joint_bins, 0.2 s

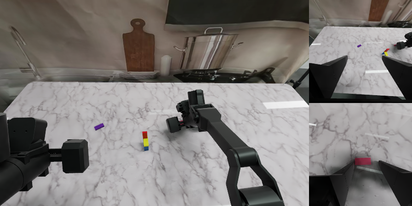R joints 6 141 116 -32 -6 -10, 597 -143 23, 53 16 -83, 30 -96 0, 60. L joints -1 70 74 -45 -1 -1, 352 222 273, 75 1 -66, 2 -100 1, 85. Camera 165 -6 621, 68 -1 -73, -1 -100 0

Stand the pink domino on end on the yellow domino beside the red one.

129 126 124 131 128 129 178 128 128 128 128 128 128 252
